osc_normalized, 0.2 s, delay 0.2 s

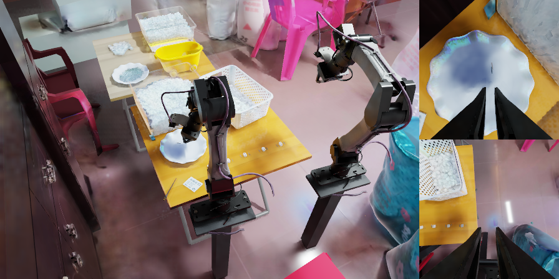R 274 -268 259, 48 2 -87, 3 -100 -1, 23. L 338 256 44, 21 31 -93, 83 -56 0, 13. Camera -559 448 991, 66 -21 -72, -31 -95 -1

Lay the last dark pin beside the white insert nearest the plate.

[0.000, 0.000, 0.000, 0.000, 0.000, 0.000, 0.48, 0.023, 0.019, -0.023, 0.041, -0.033, -0.037, 0.72]
